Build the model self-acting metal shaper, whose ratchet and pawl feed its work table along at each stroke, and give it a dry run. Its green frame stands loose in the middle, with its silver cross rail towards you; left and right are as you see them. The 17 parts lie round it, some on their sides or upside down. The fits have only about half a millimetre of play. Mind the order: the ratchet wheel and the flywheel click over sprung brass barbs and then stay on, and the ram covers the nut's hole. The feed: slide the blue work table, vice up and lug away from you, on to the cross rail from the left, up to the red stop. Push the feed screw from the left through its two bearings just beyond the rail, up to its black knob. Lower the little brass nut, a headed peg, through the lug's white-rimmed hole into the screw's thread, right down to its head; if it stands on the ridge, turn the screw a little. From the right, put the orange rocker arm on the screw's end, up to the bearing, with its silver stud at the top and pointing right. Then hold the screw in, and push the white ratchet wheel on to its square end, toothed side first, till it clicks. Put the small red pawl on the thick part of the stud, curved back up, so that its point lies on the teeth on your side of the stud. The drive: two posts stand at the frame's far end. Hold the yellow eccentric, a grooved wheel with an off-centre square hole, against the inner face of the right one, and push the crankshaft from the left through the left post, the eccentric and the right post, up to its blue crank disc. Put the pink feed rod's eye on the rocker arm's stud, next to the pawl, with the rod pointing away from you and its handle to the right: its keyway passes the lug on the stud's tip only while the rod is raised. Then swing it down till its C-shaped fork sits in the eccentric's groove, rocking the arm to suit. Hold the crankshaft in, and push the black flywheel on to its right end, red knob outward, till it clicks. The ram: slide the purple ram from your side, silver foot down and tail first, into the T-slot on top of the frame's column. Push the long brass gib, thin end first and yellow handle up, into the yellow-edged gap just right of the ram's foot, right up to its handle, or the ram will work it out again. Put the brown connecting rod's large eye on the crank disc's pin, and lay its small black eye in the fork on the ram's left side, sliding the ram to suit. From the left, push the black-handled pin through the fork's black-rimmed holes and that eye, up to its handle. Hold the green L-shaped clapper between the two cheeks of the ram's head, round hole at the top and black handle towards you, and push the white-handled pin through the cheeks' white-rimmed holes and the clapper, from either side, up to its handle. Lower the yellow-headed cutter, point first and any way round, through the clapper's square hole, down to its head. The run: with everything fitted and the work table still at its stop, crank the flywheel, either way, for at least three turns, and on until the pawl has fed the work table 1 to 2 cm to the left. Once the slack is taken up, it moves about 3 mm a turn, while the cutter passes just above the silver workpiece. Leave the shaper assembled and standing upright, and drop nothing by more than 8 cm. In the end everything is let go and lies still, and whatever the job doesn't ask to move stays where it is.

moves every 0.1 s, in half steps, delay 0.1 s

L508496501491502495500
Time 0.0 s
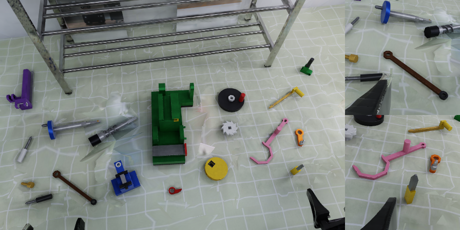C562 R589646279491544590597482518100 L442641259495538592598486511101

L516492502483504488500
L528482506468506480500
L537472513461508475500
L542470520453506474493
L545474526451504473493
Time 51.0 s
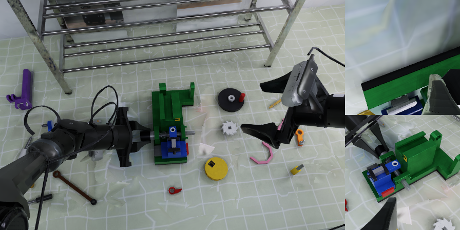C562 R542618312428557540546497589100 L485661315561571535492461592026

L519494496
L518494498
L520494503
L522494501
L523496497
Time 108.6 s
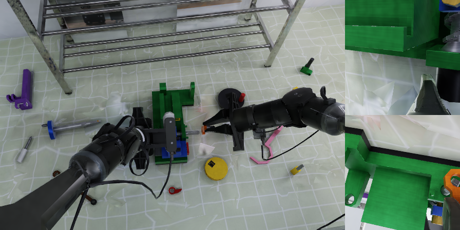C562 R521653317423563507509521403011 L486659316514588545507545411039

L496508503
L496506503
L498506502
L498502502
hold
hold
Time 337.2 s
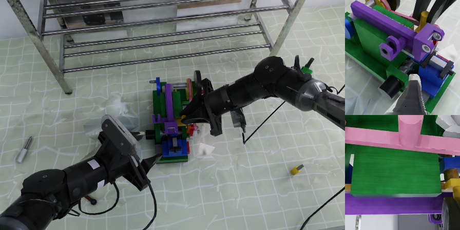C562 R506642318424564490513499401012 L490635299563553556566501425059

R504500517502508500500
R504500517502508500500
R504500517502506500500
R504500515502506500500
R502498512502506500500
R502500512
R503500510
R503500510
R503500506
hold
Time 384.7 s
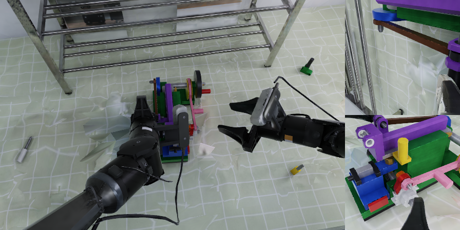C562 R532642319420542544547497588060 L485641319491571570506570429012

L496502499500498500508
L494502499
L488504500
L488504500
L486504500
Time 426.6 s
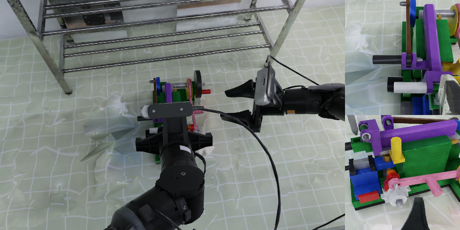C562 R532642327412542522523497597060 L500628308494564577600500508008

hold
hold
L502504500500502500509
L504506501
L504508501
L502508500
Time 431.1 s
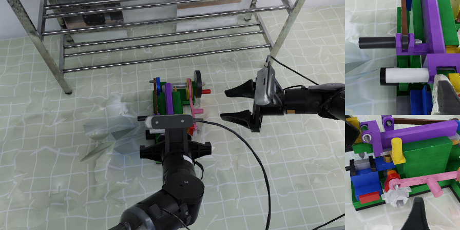C562 R532642327412542521522497597060 L501639308496564577600500506018

L498488502
L496488501
L498488502
L498488502
L496488501
L496490501
L498490502
L498492502
L500492502
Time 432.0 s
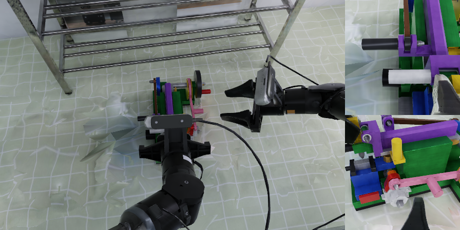C562 R532642327412542521522497597060 L500639308495563577600500506018

L500494500
L502496500
hold
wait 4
R500492528512508500500 L501494494
R503486555526516499500 L502488486
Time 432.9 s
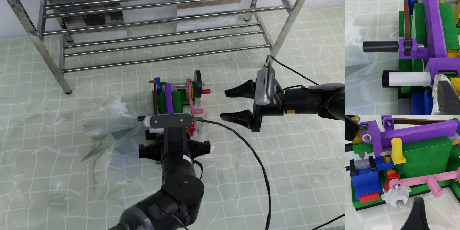C562 R532642327412542522522497597060 L500637308495563578600500507018

R517476605545532492494 L504480472
R526466639560544486494 L505474460
R546464655564554476488 L504474454
R560466655563558468490 L500478454496504501500
R580478642550562458487 L487484478496514499509
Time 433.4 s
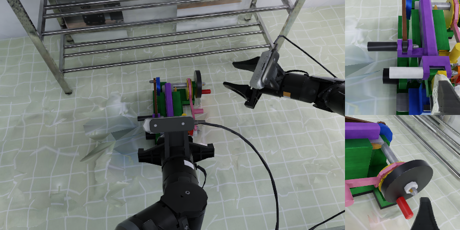C562 R538637351425536556544462582048 L501631304496561579600498507018

R596488630539564451491 L477492503496524497509
R604512600518562440488 L471496518500538498516
R609532575499560433492 L468496526502546498512
R579566525470538434495 L465498518508558501518
R555572495463526445500 L462500509514564502513
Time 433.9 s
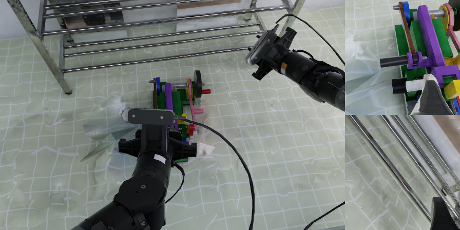C562 R559638374472543586549430551030 L494627306511560579599496489039

R521568475457506460500 L480504497510548501507
R476564449449482473500 L484512484512548504512
R460546450457478486500 L494512481508534503512
R421558423442460492500 L485516476510542501506
R383548404443440503500 L481522459514550500500
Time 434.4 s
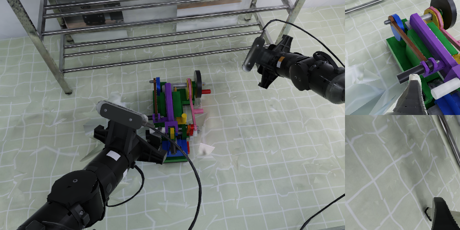C562 R563650369488569571534435568029 L487627307534555576592499460059

R365534394446430511500 L477528445518558498500
R360510399461426519500 L483530433519556492500
R361492407472428527500 L489528428520552486500
R386498435483446524500 L496520437516540484500
R407508458489462519500 L501514448512530483500
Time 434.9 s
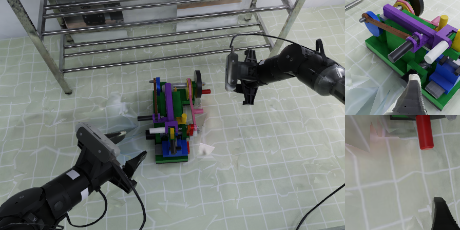C562 R539654351456582536502461592029 L481631297560545567574503432059

R445510477495480509500 L504508466506518489500
R470506484497488504500 L509506479503510492500
R483498488498494502500 L508506489499504494500
R487494490 L507508491499502494500
R489496491 L505506493497502494500
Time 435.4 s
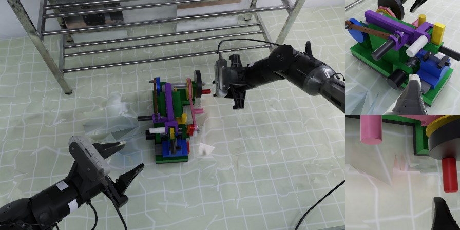C562 R531656349448581528494463593029 L481632292567539563567504426059

R489496491 L505504495497502494500
R491496493 L504502497497500494500
R493496495 L502502498
R496496497
hold
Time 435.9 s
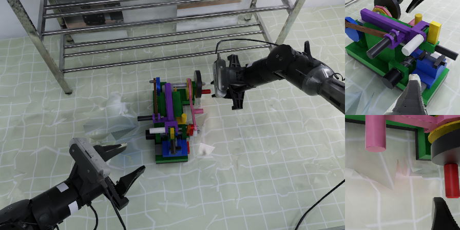C562 R530656348448581527493464593029 L481633292569538562566501425059

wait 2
R494510503
R489518505
R489518505
R489520505
R491518509
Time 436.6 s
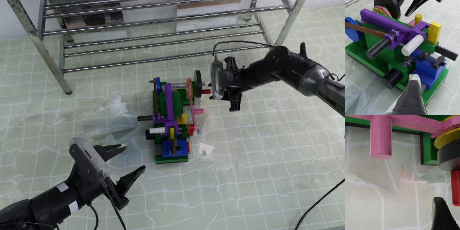C562 R528657347447581525492466594029 L481633292569538562566501425059

R491516511
R492516511
R492516511
R492514511
R492512511
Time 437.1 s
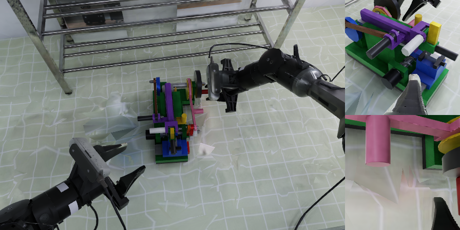C562 R526660348447581525492466594029 L481633292569538562566501425059

R497510510
R499506508
R501504506
R501504506
R501504506
R501504506
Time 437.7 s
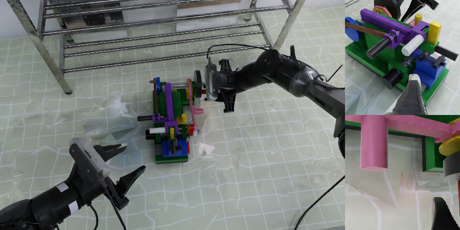C562 R525661348447581525492465593029 L481633292569538562566501425059

R501504504
hold
hold
hold
hold
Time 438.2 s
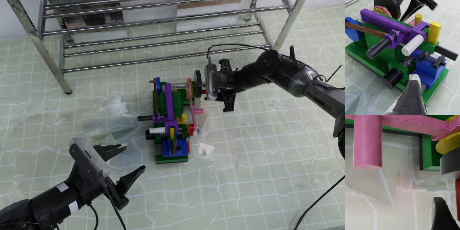C562 R525661349447581527493464593029 L481633292569538562566501425059

R500500500500498500495
R500500500500498500495
R500500500500500500495
R500498500500500500495
R500498500500500502495
R500498500500500502495
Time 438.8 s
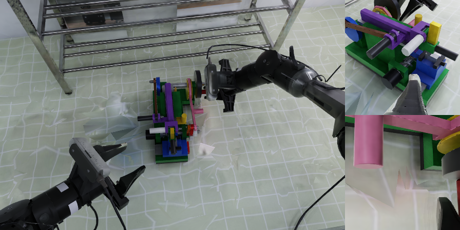C562 R525662349447581527492464593020 L481633292569538562566501425059

R500500500500500500495
R502500498500500500495
R502500498500500500495
R502500500500500500495
R502500500500500500495
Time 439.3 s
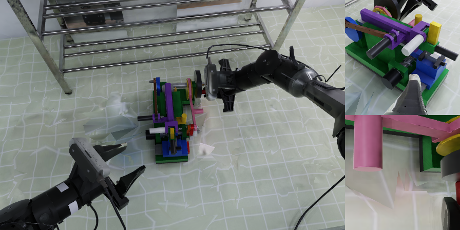C562 R525662349447580527492464593013 L481633292569538562566501425059

R502500498500500500495
R500500498500500500495
R500500498500500500509
hold
hold
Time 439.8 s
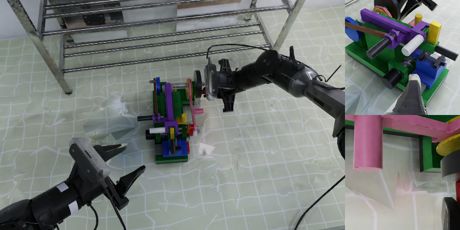C562 R525662349447580527492464593013 L481633292569538562566501425059

hold
R503494494
R504488488
R503482478
R504476470
R504468472
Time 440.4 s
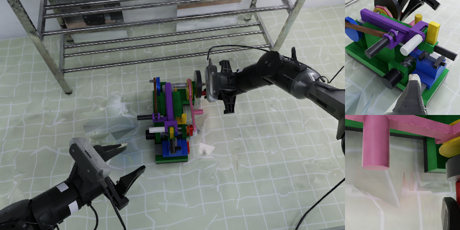C562 R525660347447580527492464593013 L481633292569538562566501425059

R503462478
R503460490498498500500
R504458499
R503458508
R504456519498500498500
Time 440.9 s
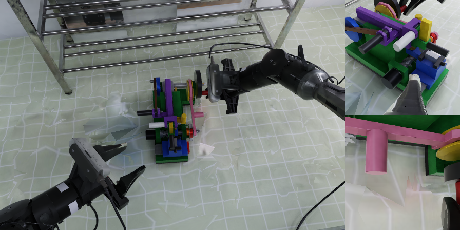C562 R526655344447581526492464593013 L481633292569538562566501425059

R502460533
R501468542
R502486547
R502498547
R502510549502502500500
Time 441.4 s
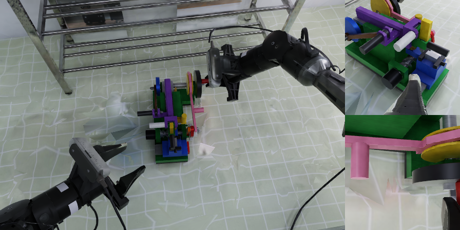C562 R525648350447581525491465593013 L481633292569538562566501425059

R502518549
R501528542
R502534534502504498500
R503540523
R502542516
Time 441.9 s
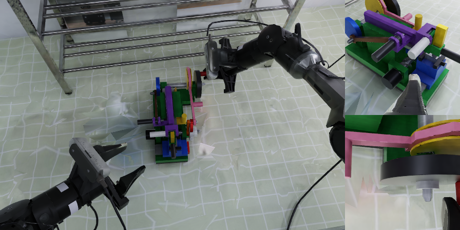C562 R524651357446580526492464593013 L481633292569538562566501425059

R501546504
R499546492502500500500
R501544480
R502536470
R503518464
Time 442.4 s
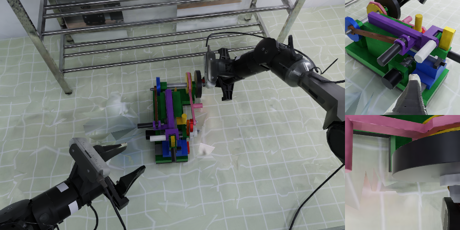C562 R525660356447580527493464593013 L481633292569538562566501425059

R503504464
R503496460500498500500
R503488458
R503478462
R502472466498500500500
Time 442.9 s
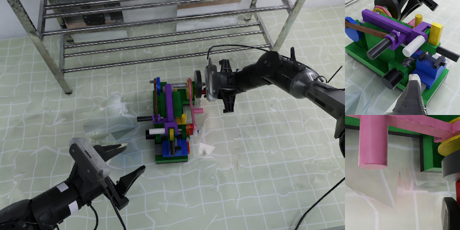C562 R525661348447580527493463593013 L481633292569538562566501425059

R503464474
R502460482
R505458495
R506456503
R504456515498500498500
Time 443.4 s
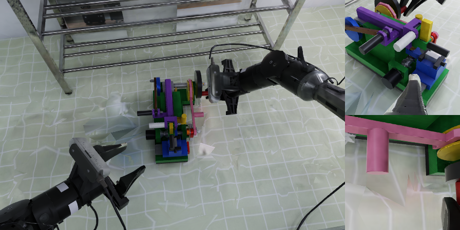C562 R526656344447580527493464593013 L481633292569538562566501425059

R501456524
R501462536
R501476542
R500492544
R502502549
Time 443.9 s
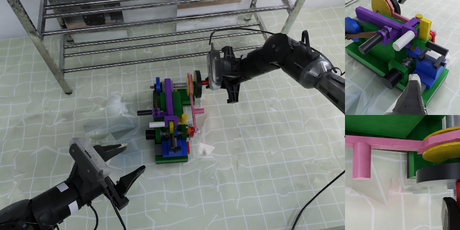C562 R525648349447581525491465593013 L481633292569538562566501425059

R500514548
R500522546
R501530538502502498500
R502536531
R501540520
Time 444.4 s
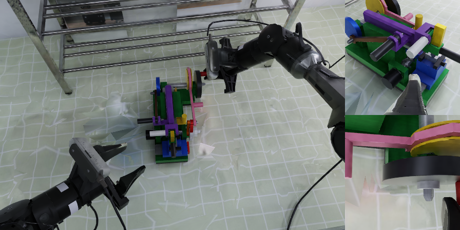C562 R524650357447580526492464593013 L481633292569538562566501425059

R500546512
R500546500502500500500
R500544488
R500534488
R500520484
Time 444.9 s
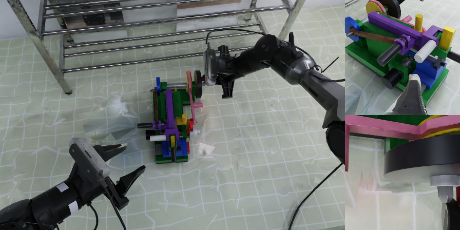C562 R525659357447580527492464593013 L481633292569538562566501425059

R500506488
R501506490
R502506486
R502506488
R502504486
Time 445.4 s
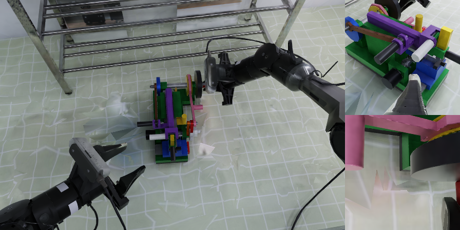C562 R525661354447580527493463593013 L481633292569538562566501425059

R502504484
R502504482498500500500
R502502488
R503500494
R503500496
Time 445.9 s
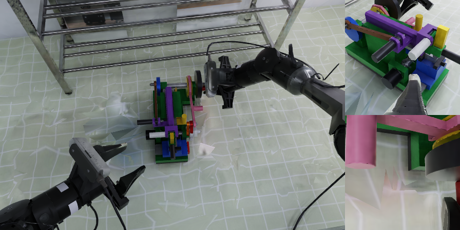C562 R525662352447580528493463592013 L481633292569538562566501425059

R501500496
R501500496
R501500494
R501500496
R501500496
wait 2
R501496490
R502494484
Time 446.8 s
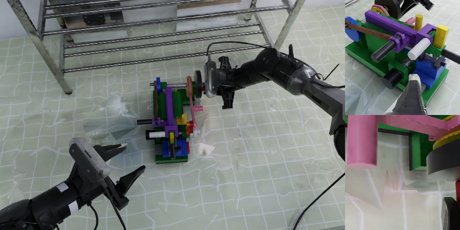C562 R525662352447580528493463593013 L481633292569538562566501425059

R504490472
R502486468
R502478470
R503474474502500500500
R504468482
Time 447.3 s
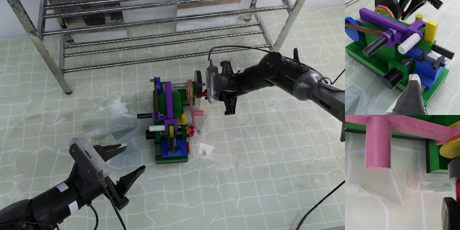C562 R526659346447580527493464593013 L481633292569538562566501425059

R504466488498498500500
R504464499
R503462506498500498500
R504462517
R503464527
